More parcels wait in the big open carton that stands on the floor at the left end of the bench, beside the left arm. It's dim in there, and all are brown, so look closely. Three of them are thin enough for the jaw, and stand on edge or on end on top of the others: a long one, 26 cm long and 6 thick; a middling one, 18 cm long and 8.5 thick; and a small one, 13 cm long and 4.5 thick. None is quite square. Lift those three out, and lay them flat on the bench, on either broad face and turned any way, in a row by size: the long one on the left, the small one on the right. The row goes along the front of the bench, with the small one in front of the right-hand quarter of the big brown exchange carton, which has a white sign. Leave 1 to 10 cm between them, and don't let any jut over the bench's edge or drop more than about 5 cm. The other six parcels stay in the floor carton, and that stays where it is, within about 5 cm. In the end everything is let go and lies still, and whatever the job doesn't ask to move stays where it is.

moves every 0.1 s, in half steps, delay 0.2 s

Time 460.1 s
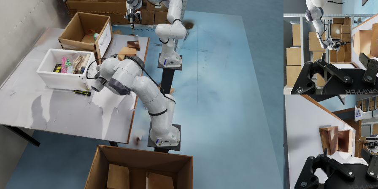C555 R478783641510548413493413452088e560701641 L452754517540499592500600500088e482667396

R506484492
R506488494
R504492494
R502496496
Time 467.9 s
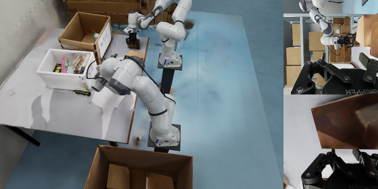C555 R476808605494596471599501484052e584690633 L452754517540500592500600500088e482667396

R519388489505524488500
R531378482509536482500
R546398468513548475535
R556422455517556471535
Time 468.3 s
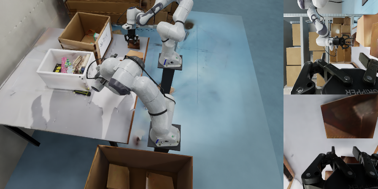C555 R474795604495596473598500480052e587686630 L452754517540500592500600500088e482667396

R565452441520564465535
R568470430522568463523
R570486424524570461510
R570496422524572461500
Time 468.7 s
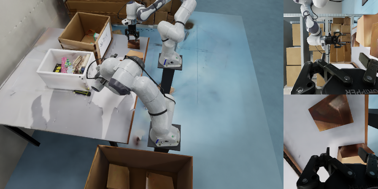C555 R479780599500598482588492454083e591677621 L452754517540500592500600500088e482667396

R568504422524574461500
R568508424524574461500
R566512426524574461500
R564514429524574461500
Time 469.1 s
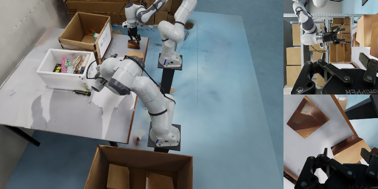C555 R486777587512599491565485426088e588667612 L452754517540500592500600500088e482667396

R560518429524574461500
R558522427524574463500
R554528427524572463500e419450442
R552534429524570463500
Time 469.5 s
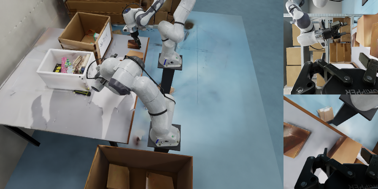C555 R495777576527596495532486406088e581659604 L452754517540500592500600500088e482667396

R545546438520562467500
R539556446519556471500
R526558465515540479500
R517558479509528486500
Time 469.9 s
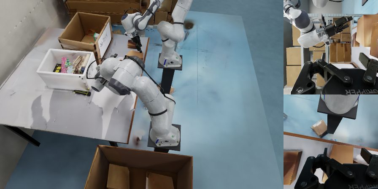C555 R502781566541591494499494400088e571653598 L452754517540500592500600500088e482667396

R509544489506520492500
R506530494502516496500
R504518492500512498500
R503512490498512498500
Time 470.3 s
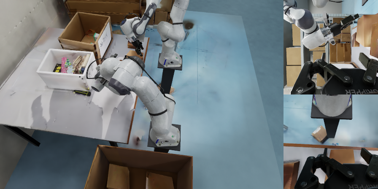C555 R504787563546589495489500401088e562650591 L452754517540500592500600500088e482667396

R503512488498512498500
R503512488498512498500
R504510492500508498500
R504510496
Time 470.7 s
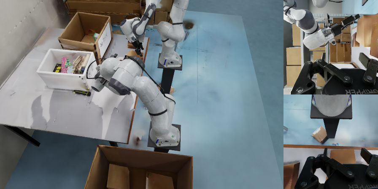C555 R504787563546589494487500401088e561650590 L452754517540500592500600500088e482667396

R502506498
hold
hold
hold
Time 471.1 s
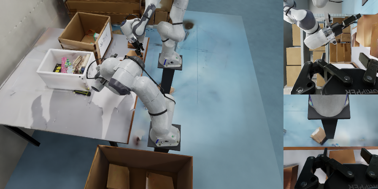C555 R504788562547588493484500401088e560649590 L452754517540500592500600500088e482667396

hold
hold
hold
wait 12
R504512500
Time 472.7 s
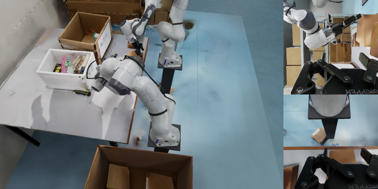C555 R504789562547588493484501401088e559649589 L452754517540500592500600500088e482667396

R506524500
R508536500
R512548499
R512554503
R510554507
R507548510
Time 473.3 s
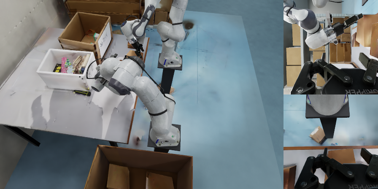C555 R504791561546589491483499402088e558649588 L452754517540500592500600500088e482667396

R503542512
R501544512
R499548512
R499550512500494504500
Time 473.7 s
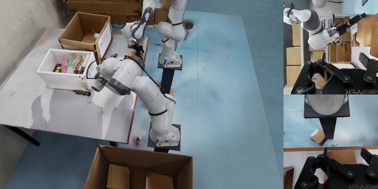C555 R505794560548587491482500402089e553648584 L452754517540500592500600500088e482667396

R497554514500494506500
R495556514500494508500
R495554514501492510500
R495552514501492512500
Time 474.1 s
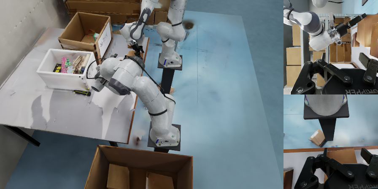C555 R504795560550586490480500402089e550648580 L452754517540500592500600500088e482667396

R495552514501492514500
R495552514501492514500
R495552514501492514500
R495552514501490514500
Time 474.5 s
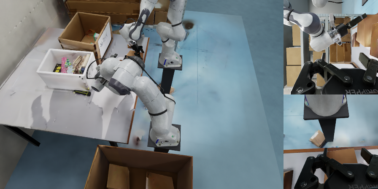C555 R504795560552585490480501402089e548648578 L452754517540500592500600500088e482667396

R495552514501490514500
R495552514501490514500
R500500500500500500500
hold
R500500500
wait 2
R508492500
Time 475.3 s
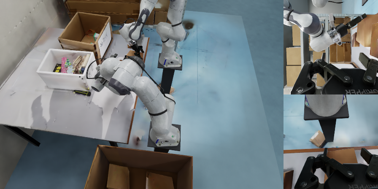C555 R504794560552585490480501402088e548648579 L452754517540500592500600500088e482667396

R514482501500496500500
R530488504498494500500
R543494510498492502500
R545514510498494502500
R546530508
R532540504
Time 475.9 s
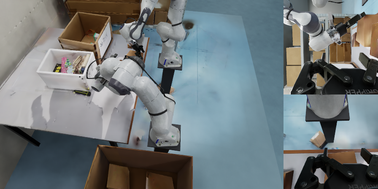C555 R507793560553584491483500401088e550648581 L452754517540500592500600500088e482667396

R522548509
R511544513504498504500
R503542516504496504500
R491532516504496508500
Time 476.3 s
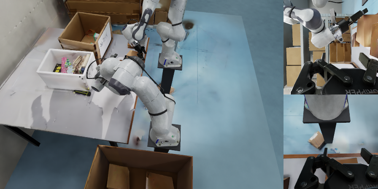C555 R510797559552585489482498402088e551648582 L452754517539500592500600500088e482667396

R485524517507496510500
R483518515505498510500
R483514513505498510500
R485512515505496510500
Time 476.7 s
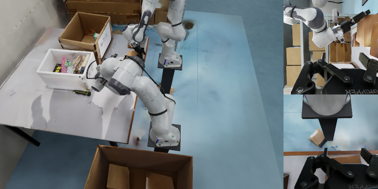C555 R508800560548587491483499402088e548648579 L452754517539500592500600500088e482667396

R489510515504496508500
R489510517504496508500
R485510519505496510500
R485510519507496510500
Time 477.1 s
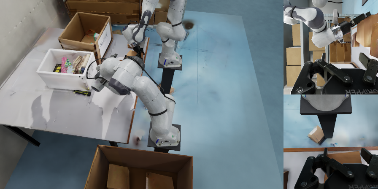C555 R506800560545589490482498402088e548648579 L452754517539500592500600500088e482667396

R491508518506496508500
R497508518506496506500
R499506518506496504500
R501506518506496504500
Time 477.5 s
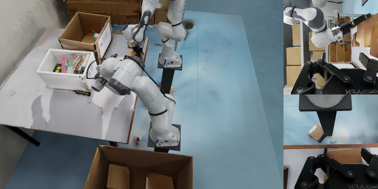C555 R503801560543590491482498402088e548648579 L452754517539500592500600500088e482667396

R501506518506498504500
R503506514
R506506508
R506504504
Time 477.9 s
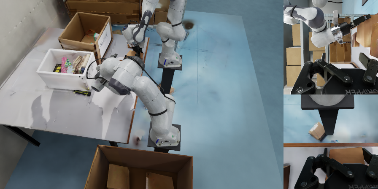C555 R503801562541591493484500401088e549648579 L452754517539500592500600500088e482667396

R506502500
hold
hold
hold
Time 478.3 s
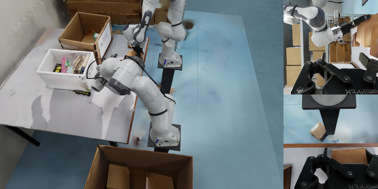C555 R504801563541591494484501401088e549648579 L452754517539500592500600500088e482667396

hold
R498500498498500500460
R498500498498500500460
R500500498498500500460
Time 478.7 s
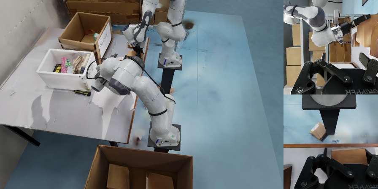C555 R504802563541591494484501401088e549648579 L452754517539500592500600500088e482667396

R500500500498500498460
R500500500498500498460
R500500500498500498460
hold
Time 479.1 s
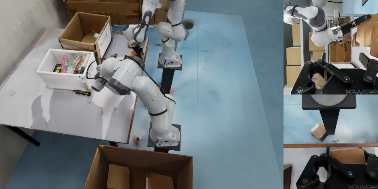C555 R504802562541591494484501401078e549648579 L452754517539500592500600500088e482667396

hold
hold
hold
R494496502
R488494509
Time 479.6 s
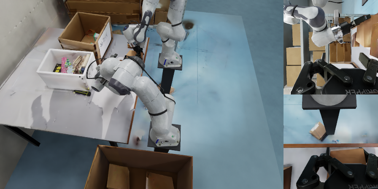C555 R504802563541591493484500401078e549648579 L452754517539500592500600500088e482667396

R477494525
R464492540
R455494552
R451496559
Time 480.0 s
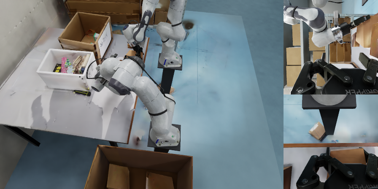C555 R503801564541591491483498401078e548648579 L452754517539500592500600500088e482667396

R457498554508496498490
R462500548510496497490
R468500540508496498490
R472500534508496498490
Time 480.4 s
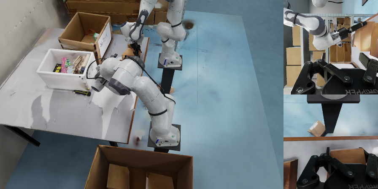C555 R497801570540591489482496402078e545648575 L452754517539500592500600500088e482667396

R476498531506496498490
R477498529506496498490
R483498523506498498490
R483498521
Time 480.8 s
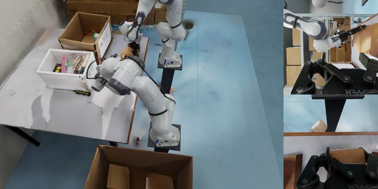C555 R494801574541591491483498402078e541648568 L452754517539500592500600500088e482667396

R483500521
R483498519
R485500519
R489500517
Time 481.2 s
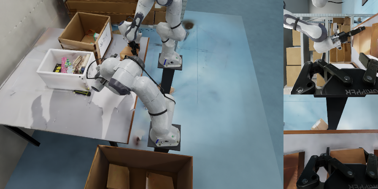C555 R493801576540591491483498402078e539648565 L452754517539500592500600500088e482667396

R493500512
R493498510
R494498508
R494498506
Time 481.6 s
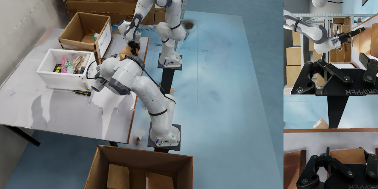C555 R492801577541591492483499401078e538649562 L452754517539500592500600500088e482667396

R494498506
R496498504
R496500504
hold
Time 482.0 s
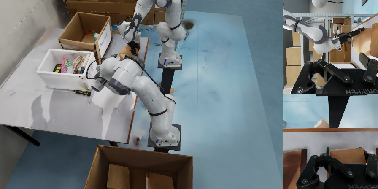C555 R491801577541591493484500401078e537649561 L452754517539500592500600500088e482667396

hold
hold
hold
hold
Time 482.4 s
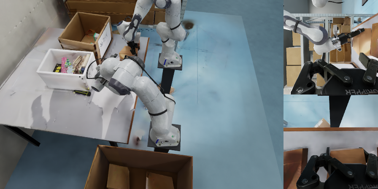C555 R491801578542591494484501401078e536649560 L452754517539500592500600500088e482667396

R502500498498500500514
R502500498498500500510
R502500498498500500510
R502500498500500500508
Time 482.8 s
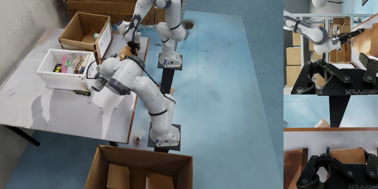C555 R491801578542591494484501401079e536649560 L452754517539500592500600500088e482667396

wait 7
R510498495500500498500
R518496495498500494500
R528486493497500490500
R536476492497500490500
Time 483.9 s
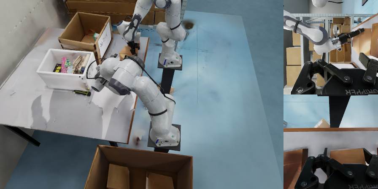C555 R491801578542590493484500401088e536649560 L452754517539500592500600500088e482667396

R532454496500500492500
R526434493
R512408495492504504500
R498390504489506511500
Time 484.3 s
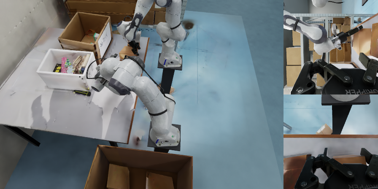C555 R497798579549587497486505401088e540649566 L452754517539500592500600500088e482667396

R486378531489508517500
R475376553493506520500
R475396561499506520500
R479418559503504516500
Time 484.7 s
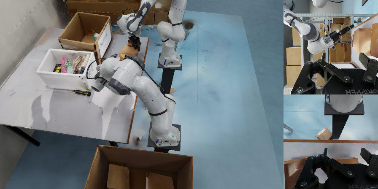C555 R498784581549587494486501401088e557649588 L452754517539500592500600500088e482667396

R488452539507502510500
R495476524508500506500
R499492514510500503500
R501498510510500501500
